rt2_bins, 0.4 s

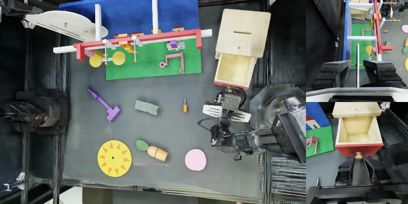R 77 -292 49, 80 -18 -58, -21 -98 1, 24. L 274 205 409, 0 -56 -83, -100 -4 3, 24. Camera 1 -209 875, 5 23 -97, 1 -97 -23

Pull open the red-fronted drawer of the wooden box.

0 127 128 128 128 128 128 255 128 128 128 128 128 128 157
